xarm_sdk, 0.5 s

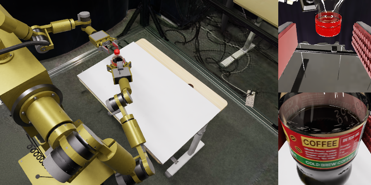R 484 15 269, 48 81 -34, 86 -50 0, 62. L 485 56 333, -14 -96 26, 99 -14 0, 51. Camera -60 -743 1263, 40 43 -81, 74 -67 1
right.set_servo_cartesian([484.3, 14.5, 269.1, 179.4, -69.9, 60.2])
right.set_gripper_position(633)
left.set_servo_cartesian([485.0, 55.7, 333.3, -1.0, 75.1, -99.2])
left.set_gripper_position(527)

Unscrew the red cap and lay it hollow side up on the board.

right.set_servo_cartesian([485.1, 15.8, 272.6, 180.2, -70.1, 59.6])
right.set_gripper_position(220)
left.set_servo_cartesian([483.8, 19.2, 349.3, -1.4, 75.4, -99.6])
left.set_gripper_position(520)
